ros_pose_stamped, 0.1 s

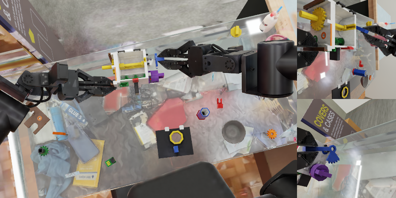R 447 -93 110, 41 64 -64, -89 12 -44, 10. L 411 84 63, -12 -86 -50, -99 14 0, 7. Camera 167 23 961, 20 -5 -98, -24 -97 0
right_pose: {position: {x: 0.4474, y: -0.0929, z: 0.1103}, orientation: {x: -0.657, y: 0.625, z: 0.080, w: 0.414}}
right_gripper: {position: 0.0099}
left_pose: {position: {x: 0.4115, y: 0.0841, z: 0.0626}, orientation: {x: 0.568, y: -0.653, z: 0.330, w: 0.378}}
left_gripper: {position: 0.0074}

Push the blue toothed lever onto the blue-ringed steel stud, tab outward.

right_pose: {position: {x: 0.4455, y: -0.0893, z: 0.1114}, orientation: {x: -0.655, y: 0.624, z: 0.082, w: 0.417}}
right_gripper: {position: 0.0000}
left_pose: {position: {x: 0.4113, y: 0.0839, z: 0.0626}, orientation: {x: 0.567, y: -0.653, z: 0.330, w: 0.378}}
left_gripper: {position: 0.0000}
